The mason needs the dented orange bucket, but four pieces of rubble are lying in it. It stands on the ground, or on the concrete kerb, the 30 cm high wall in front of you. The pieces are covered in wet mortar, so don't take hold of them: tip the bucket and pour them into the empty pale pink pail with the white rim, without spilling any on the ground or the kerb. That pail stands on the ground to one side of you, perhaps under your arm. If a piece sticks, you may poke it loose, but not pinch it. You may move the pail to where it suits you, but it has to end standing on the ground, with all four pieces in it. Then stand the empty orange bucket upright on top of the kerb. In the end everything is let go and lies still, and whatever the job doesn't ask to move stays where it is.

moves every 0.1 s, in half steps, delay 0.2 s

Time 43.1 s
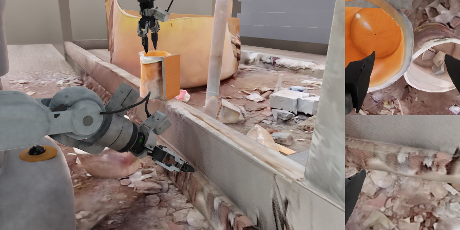C520 R507589407565560547559501419092e389532315 L480529530505599512458513410070e411399498

L512476526509498495500
L513486530509498495500
L515492531509500495500
L515492531509500495500
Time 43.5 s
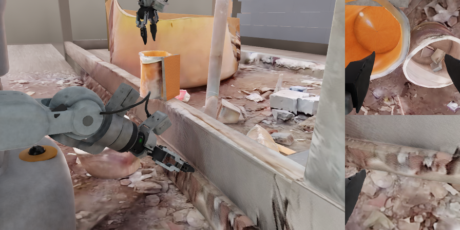C520 R507589407565560547559501419092e389532315 L480524529506599513458514410070e408395496

L515492529509500495500
L515492529507500496500
L515492529507500496500
L516492533509500495500
L515494531509500495500
L515494531509500495500
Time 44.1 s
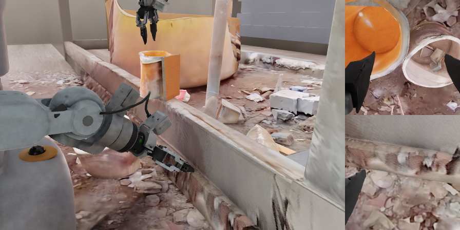C520 R507589407565560547559501419092e389532315 L480524529506599513458514410070e408395496

L515494531509500495500
L515494531509498495500
L510496520505498496500
L503496511
L503498511
